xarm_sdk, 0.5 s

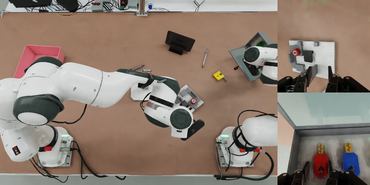R 427 -760 194, 26 -78 -56, 95 32 -1, 42. L 109 -185 169, 26 -23 -94, -57 75 -34, 36. Camera -96 30 1036, 36 0 -93, 0 -100 0
right.set_servo_cartesian([427.2, -760.0, 194.0, -179.4, 55.9, 109.4])
right.set_gripper_position(403)
left.set_servo_cartesian([108.6, -185.2, 168.8, -160.0, 3.8, -141.2])
left.set_gripper_position(347)

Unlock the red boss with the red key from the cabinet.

right.set_servo_cartesian([432.5, -760.8, 186.5, -178.9, 55.1, 108.1])
right.set_gripper_position(400)
left.set_servo_cartesian([108.9, -184.4, 168.4, -160.1, 4.0, -141.3])
left.set_gripper_position(342)
